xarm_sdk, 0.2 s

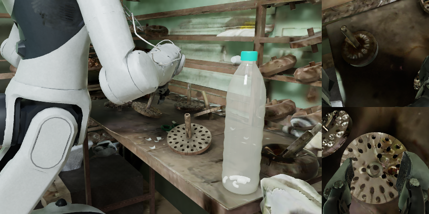R 329 51 82, 16 75 -64, 82 -46 -35, 60. L 356 347 208, 78 -22 -58, -27 -96 0, 120. Camera -205 -962 313, 48 85 -23, 87 -49 0
right.set_servo_cartesian([329.1, 51.3, 81.7, -151.5, -43.6, 39.8])
right.set_gripper_position(422)
left.set_servo_cartesian([355.9, 346.5, 207.7, -179.8, -54.5, -15.9])
left.set_gripper_position(850)

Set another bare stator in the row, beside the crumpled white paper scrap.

right.set_servo_cartesian([327.8, 53.3, 78.4, -151.1, -43.1, 39.7])
right.set_gripper_position(129)
